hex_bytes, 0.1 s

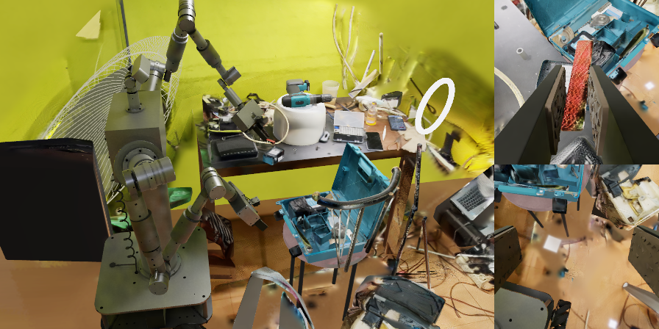R 39 1059 1203, 53 82 23, 40 0 -92, 75. L 80 1029 1726, 64 71 -30, -48 6 -88, 15. Camera 1376, 0 56 83, 100 0 0

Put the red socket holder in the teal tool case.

8008008008008008000F78118197FC800800800FFF
